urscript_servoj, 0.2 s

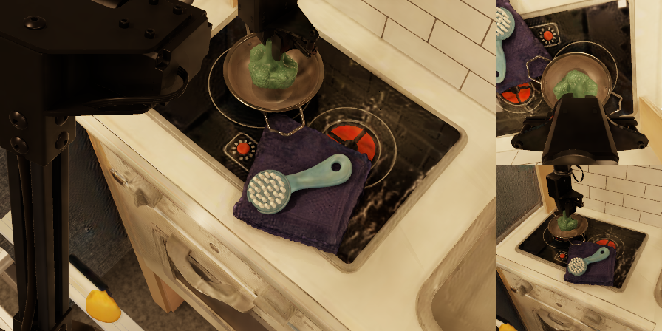R joints 15 23 6 2 60 -155, 349 93 73, 1 1 -100, 20 98 1, 17. Camera 16 -158 612, 35 30 -89, 65 -76 0
servoj([0.2587, 0.4020, 0.0986, 0.0281, 1.0397, -2.7002])
rq_move(180)

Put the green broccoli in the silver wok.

servoj([0.2571, 0.4347, 0.0951, 0.0356, 1.0265, -2.7093])
rq_move(234)
